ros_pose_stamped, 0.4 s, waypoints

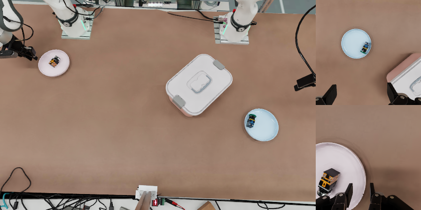R 269 -706 76, 2 17 -98, -2 -98 -17, 34. L 572 576 425, -5 -4 -100, 8 -100 4, 89. Camera 860 33 1052, -31 0 -95, -3 100 1
right_pose: {position: {x: 0.2692, y: -0.7062, z: 0.0759}, orientation: {x: -0.996, y: 0.011, z: -0.010, w: 0.088}}
right_gripper: {position: 0.0343}
left_pose: {position: {x: 0.5724, y: 0.5755, z: 0.4253}, orientation: {x: 0.999, y: 0.042, z: -0.024, w: 0.019}}
left_gripper: {position: 0.0890}

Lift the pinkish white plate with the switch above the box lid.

right_pose: {position: {x: 0.2649, y: -0.7023, z: 0.0258}, orientation: {x: -0.996, y: 0.009, z: 0.001, w: 0.084}}
